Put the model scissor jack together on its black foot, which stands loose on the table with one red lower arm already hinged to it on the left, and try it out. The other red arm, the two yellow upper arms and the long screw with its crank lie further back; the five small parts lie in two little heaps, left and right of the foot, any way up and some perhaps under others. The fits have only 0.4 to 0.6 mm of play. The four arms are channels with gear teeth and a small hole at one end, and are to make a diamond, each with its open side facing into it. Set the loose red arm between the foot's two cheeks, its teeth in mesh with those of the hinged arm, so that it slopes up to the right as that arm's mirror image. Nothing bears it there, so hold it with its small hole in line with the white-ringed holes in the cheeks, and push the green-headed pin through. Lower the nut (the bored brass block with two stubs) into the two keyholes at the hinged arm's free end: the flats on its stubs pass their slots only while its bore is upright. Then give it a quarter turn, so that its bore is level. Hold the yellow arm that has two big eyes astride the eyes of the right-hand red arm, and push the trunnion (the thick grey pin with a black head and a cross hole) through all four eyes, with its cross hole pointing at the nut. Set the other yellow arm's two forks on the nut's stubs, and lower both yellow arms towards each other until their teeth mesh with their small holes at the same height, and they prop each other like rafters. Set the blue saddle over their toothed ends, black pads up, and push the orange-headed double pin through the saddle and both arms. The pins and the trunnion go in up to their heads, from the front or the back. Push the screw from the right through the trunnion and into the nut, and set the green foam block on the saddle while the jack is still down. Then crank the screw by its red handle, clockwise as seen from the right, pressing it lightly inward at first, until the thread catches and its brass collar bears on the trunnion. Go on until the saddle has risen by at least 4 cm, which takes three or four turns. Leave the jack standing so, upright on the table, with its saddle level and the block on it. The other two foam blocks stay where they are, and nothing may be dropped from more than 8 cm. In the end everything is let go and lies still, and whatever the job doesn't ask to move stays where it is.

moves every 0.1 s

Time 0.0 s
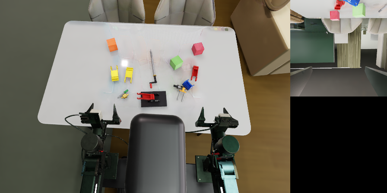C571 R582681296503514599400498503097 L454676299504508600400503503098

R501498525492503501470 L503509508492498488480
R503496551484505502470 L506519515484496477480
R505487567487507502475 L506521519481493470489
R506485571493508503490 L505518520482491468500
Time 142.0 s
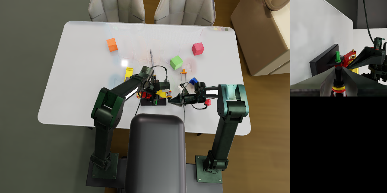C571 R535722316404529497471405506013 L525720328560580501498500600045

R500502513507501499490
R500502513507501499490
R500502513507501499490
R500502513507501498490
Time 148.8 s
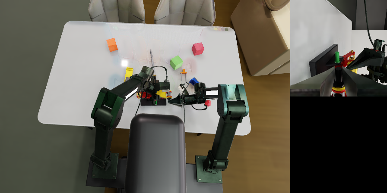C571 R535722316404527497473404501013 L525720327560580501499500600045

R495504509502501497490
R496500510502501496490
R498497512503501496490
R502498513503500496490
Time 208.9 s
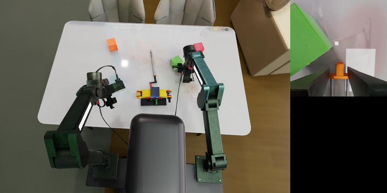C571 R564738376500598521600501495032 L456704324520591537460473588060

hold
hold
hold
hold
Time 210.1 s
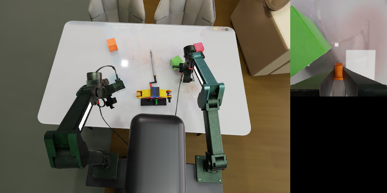C571 R565738377500597523600501495014 L456704324520591537460473588060

hold
hold
R499483499501501501490
R499465498502503501490
R493453486501516506490
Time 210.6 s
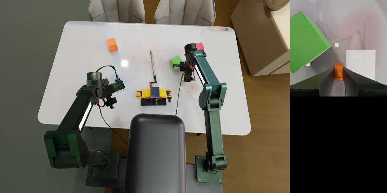C571 R565731376500597524600502491014 L456704324520591537460473588060

R488453474498528510490
R482461464495536513490
R480466461494539514490
R478470458493540513490
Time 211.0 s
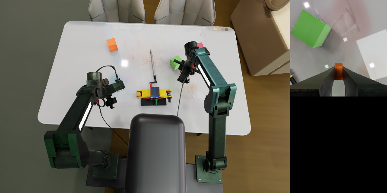C571 R559715363497598519587513452014 L456704324520591537460473588060

R476472458493541512490
R474476456492541511490
R473478455492542511490
R482487471494528508490
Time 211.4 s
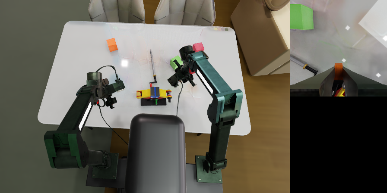C571 R550707347494599513554514417014 L456704324520591537460473588060

R492494489497514505490
R499500500499505502490
hold
hold
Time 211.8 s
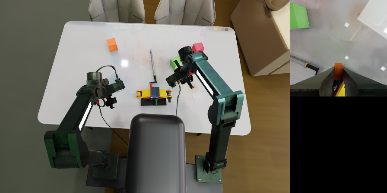C571 R550706345493599512547514413014 L456704324520591537460473588060

R498500501
R498500501
hold
hold
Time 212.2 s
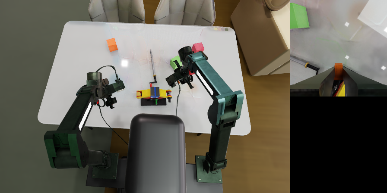C571 R549706345492599512547514413014 L456704324520591537460473588060

hold
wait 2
R493498484497514502490
R487496468493528505490
R480493456491537506490
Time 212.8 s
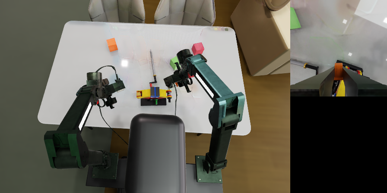C571 R548706341492599509533512406014 L456704324520591537460473588060

R477493455491540506490
R476496455491541504490
R474498456490542503490
R472499457490542502490
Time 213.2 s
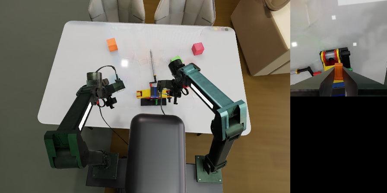C571 R539704323490599502485500401014 L456704324520591537460473588060

R472500458490542502490
R473503461490542500490
R473504464490542499490
R474507469490542498490
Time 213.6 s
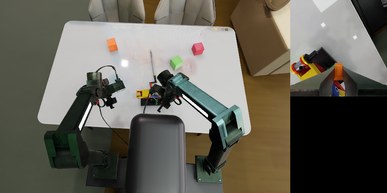C571 R527706306489599492434487426014 L456704324520591537460473588060

R475509473491542497490
R478512481491542495490
R480516486491541494490
R483519493491541493490
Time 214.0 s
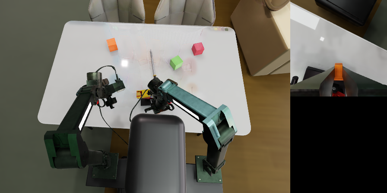C571 R518711298490598484406485469014 L456704324520591537460473588060

R485519499492541492490
R492512502496527494490
R498504502499512497490
R500499503502503499490
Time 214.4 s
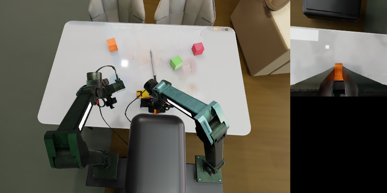C571 R515715298490598481401489498014 L456704324520591537460473588060

R501499503
R502500503
R502499502
R502499502
